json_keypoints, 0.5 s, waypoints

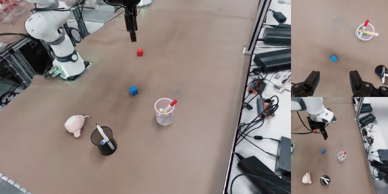R 534 -52 370, -3 2 -100, 41 -91 -3, 57. Camera 902 -625 751, -36 57 -74, 90 43 -11
{"arm": {"points": [537.7, -54.1, 489.5, 518.7, -16.8, 370.5, 550.3, -87.5, 368.6]}}

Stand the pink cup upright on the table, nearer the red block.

{"arm": {"points": [569.0, -80.8, 426.2, 544.1, -57.4, 305.8, 592.5, -109.1, 306.6]}}
